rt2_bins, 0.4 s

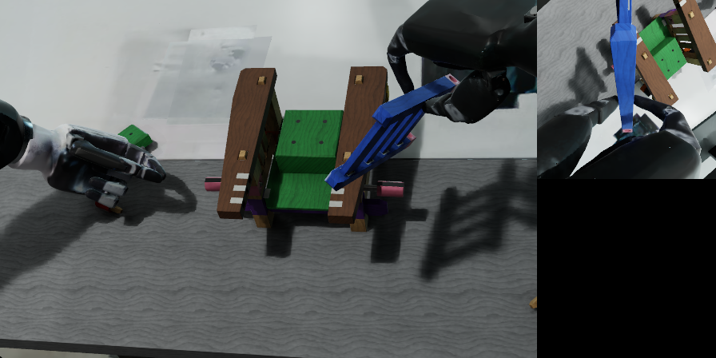R 422 -147 244, 17 32 -93, 58 74 35, 14, tips 3 93 172, 5 131 183, -7 91 119, -28 92 121, -46 95 119. L 456 151 84, -20 -96 -18, 70 -1 -71, 3, tips 14 111 162, 16 142 167, 22 103 108, 41 105 108, 58 110 105. Camera -27 -184 720, 58 25 -77, 16 -97 -19

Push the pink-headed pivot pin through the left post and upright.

0 136 135 141 164 162 107 255 128 128 128 128 128 128 128 128 128 128 128 128 128 128 128 128 128 128 128 128 128 249 128 128 128 128 128 128 128 128 128 128 128 128 128 128 128
